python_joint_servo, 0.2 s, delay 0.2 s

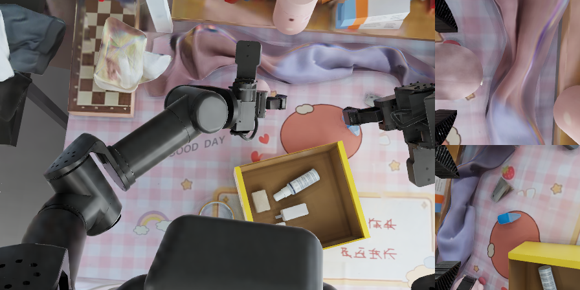R joints -40 -70 55 -113 73 -55 41, 383 -288 202, 30 9 -95, -30 95 -1, 105. L joints -35 7 -61 -65 85 32 49, 432 -57 35, 33 -17 -93, -8 -99 15, 100. Camera 118 18 1263, 16 1 -99, 4 -100 0
right.servo_j([-0.705, -1.218, 0.965, -1.980, 1.276, -0.960, 0.713])
right.gripper.move(0.105)
left.servo_j([-0.607, 0.118, -1.072, -1.128, 1.487, 0.567, 0.862])
left.gripper.move(0.100)

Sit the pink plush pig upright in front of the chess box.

left.servo_j([-0.614, 0.107, -1.075, -1.106, 1.485, 0.565, 0.858])
left.gripper.move(0.076)
